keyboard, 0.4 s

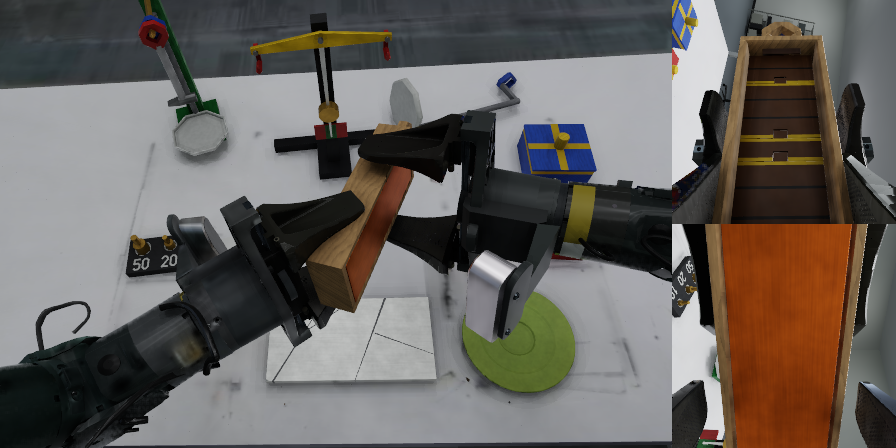R 23 331 234, -92 16 35, -10 -98 17, 84. L -12 328 191, 84 -1 55, -11 -98 16, 59. Camera 569, -6 85 52, 100 7 0

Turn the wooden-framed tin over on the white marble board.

R> a1 x17 L> x11
